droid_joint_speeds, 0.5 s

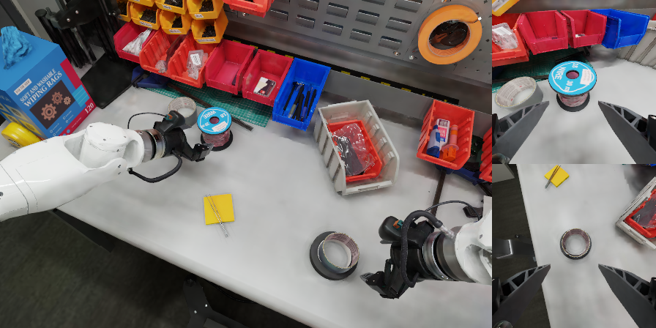R joints -117 38 117 -99 64 35 62, 419 -229 151, 11 30 -95, 94 -34 1, 82. L joints -22 -29 40 -91 -100 17 0, 626 249 71, 71 -33 -62, -41 -91 0, 83. Camera 193 -34 772, 48 16 -86, 32 -95 0

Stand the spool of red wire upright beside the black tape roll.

[0.00, 0.00, 0.00, 0.00, 0.00, 0.00, 0.00, 0.00, 0.26, -0.29, -0.15, 0.35, -0.05, -0.06, -0.05, 0.00]
